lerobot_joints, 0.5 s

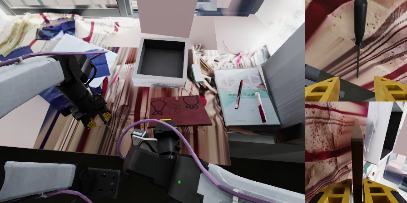R joints 76 76 34 -23 50 -34, 184 -15 106, 81 8 -58, 57 10 81, 8. L joints 2 89 54 -68 9 -38, 196 211 71, -23 -17 -96, 66 -75 -3, 34. Camera 54 -5 571, 41 7 -91, 8 -100 -4
{"right_j1.pos": 76.1, "right_j2.pos": 76.0, "right_j3.pos": 33.8, "right_j4.pos": -23.1, "right_j5.pos": 50.1, "right_j6.pos": -33.7, "right_grip.pos": 9, "left_j1.pos": 2.3, "left_j2.pos": 89.4, "left_j3.pos": 53.6, "left_j4.pos": -67.7, "left_j5.pos": 8.9, "left_j6.pos": -38.2, "left_grip.pos": 37}

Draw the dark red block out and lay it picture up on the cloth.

{"right_j1.pos": 77.1, "right_j2.pos": 76.8, "right_j3.pos": 36.2, "right_j4.pos": -21.2, "right_j5.pos": 48.6, "right_j6.pos": -36.3, "right_grip.pos": 0, "left_j1.pos": 3.3, "left_j2.pos": 87.3, "left_j3.pos": 57.9, "left_j4.pos": -72.6, "left_j5.pos": 8.5, "left_j6.pos": -35.7, "left_grip.pos": 43}
